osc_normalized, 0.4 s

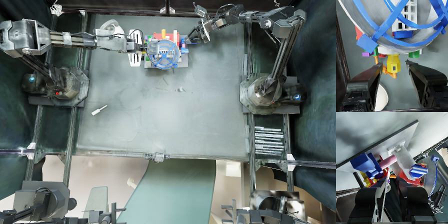R 239 -101 78, -30 85 -42, -85 -4 53, 14. L 172 108 90, 35 -24 -90, -93 -2 -36, 43. Camera -291 -28 1016, 18 0 -98, 4 -100 0

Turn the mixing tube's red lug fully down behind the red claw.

[0.000, 0.000, 0.000, 0.000, 0.000, 0.000, 0.55, 0.003, -0.001, 0.003, 0.000, 0.000, 0.000, -0.30]
